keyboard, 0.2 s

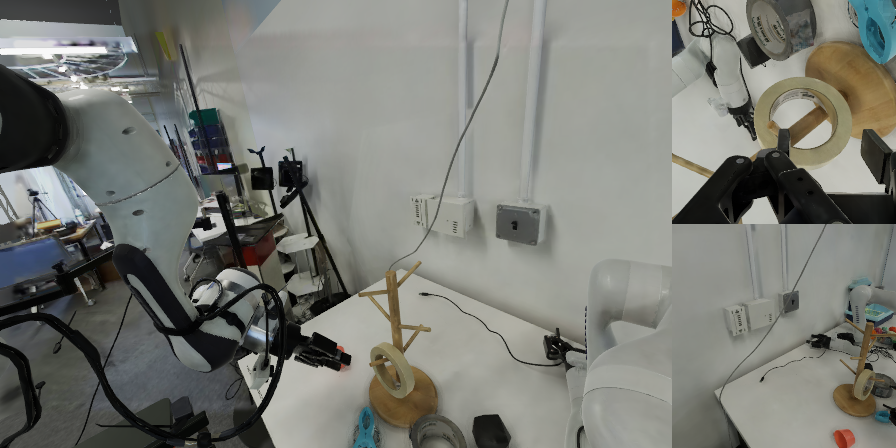R -63 485 463, 83 56 -4, -47 74 49, 55. Camera 641, -5 32 94, 99 15 0

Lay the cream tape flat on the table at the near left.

> d6 f18 w5 q2 l3
